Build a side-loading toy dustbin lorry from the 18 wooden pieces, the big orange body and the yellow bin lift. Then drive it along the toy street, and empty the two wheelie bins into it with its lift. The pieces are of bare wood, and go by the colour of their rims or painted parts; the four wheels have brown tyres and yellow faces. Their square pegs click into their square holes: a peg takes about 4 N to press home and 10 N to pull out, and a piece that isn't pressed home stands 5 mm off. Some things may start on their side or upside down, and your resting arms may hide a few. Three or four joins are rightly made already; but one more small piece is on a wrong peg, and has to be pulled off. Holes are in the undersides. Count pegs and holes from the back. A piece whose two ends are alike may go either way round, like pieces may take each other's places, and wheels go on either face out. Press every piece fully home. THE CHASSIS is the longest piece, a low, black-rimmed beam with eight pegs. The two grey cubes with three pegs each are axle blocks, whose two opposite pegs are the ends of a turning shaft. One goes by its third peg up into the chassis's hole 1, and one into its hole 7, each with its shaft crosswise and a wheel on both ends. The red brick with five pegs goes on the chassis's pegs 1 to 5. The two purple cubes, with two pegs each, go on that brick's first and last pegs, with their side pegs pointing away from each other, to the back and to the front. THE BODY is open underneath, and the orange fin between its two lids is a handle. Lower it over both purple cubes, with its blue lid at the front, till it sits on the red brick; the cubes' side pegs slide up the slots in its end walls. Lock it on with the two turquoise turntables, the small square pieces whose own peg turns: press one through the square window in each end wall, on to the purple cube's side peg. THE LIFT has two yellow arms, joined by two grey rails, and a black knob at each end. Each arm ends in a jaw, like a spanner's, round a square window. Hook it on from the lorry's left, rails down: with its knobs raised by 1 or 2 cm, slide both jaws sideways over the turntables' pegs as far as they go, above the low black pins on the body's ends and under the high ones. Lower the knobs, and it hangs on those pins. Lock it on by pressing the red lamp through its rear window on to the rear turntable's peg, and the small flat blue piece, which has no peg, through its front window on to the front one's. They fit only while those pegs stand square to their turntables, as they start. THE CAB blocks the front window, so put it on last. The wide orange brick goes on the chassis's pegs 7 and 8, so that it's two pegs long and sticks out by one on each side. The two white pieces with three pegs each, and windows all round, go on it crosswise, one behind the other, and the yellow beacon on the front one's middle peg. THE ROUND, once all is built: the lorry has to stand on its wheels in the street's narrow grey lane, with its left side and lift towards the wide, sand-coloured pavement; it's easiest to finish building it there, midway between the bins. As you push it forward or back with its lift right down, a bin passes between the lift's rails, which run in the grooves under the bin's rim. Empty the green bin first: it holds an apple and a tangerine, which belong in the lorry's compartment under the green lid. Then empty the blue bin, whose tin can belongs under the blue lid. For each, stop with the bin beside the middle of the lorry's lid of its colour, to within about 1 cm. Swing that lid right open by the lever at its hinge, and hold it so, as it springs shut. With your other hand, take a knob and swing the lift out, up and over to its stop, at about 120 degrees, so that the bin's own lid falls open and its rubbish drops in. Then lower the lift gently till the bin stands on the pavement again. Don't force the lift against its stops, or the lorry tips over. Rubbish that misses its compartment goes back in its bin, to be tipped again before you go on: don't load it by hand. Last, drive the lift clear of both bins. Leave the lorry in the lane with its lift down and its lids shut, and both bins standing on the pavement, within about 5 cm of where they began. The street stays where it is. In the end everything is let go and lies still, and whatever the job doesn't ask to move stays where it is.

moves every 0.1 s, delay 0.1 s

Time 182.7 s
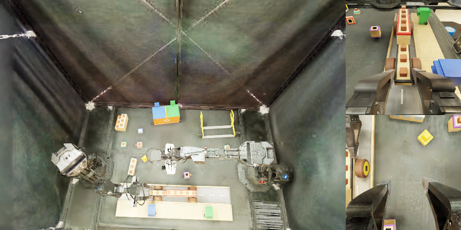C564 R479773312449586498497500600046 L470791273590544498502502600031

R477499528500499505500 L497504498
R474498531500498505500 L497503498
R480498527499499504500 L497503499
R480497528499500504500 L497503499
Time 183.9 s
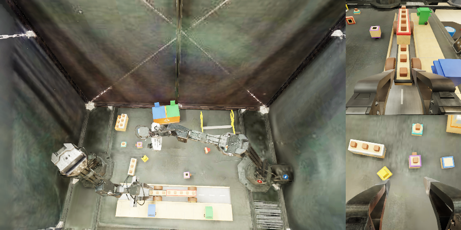C564 R457774341438578495492500600051 L470791273590544498502502600031

R491524511 L497504498
R490530511499499503500 L497503499
R491522508499499503500 L497504499
R494518506 L497504498
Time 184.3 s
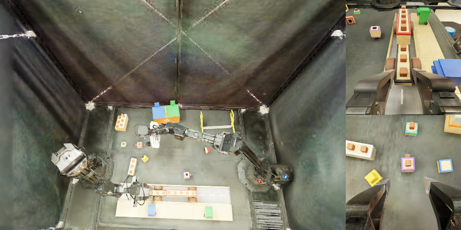C564 R454784344437577494491500600051 L470791273590544498502502600031

R495518503 L496504499
R495519498 L497504498
R496518496 L497504498
R497515496 L497503499
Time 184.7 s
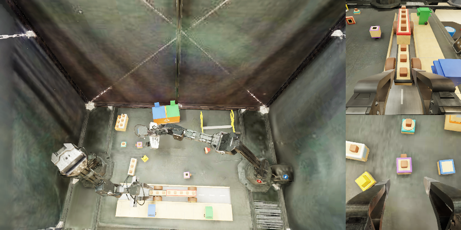C564 R453789345435576495492500600051 L470791273590544498502502600031

R496510496 L497503499
R494507496 L497503498
R493505495 L497504499
R492503496 L497503498
